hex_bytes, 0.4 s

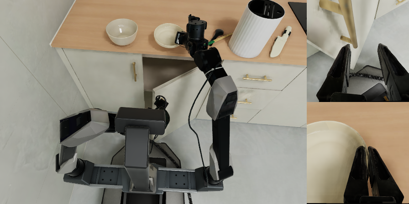R 146 520 698, -13 31 94, 98 19 7, 8. L 58 729 396, 44 60 67, 83 2 -56, 37. Camera 797, 1 85 53, 100 -2 0

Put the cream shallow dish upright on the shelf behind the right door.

7A970A76D8E979879DFFF8277FF76C5A0737A8AA5C
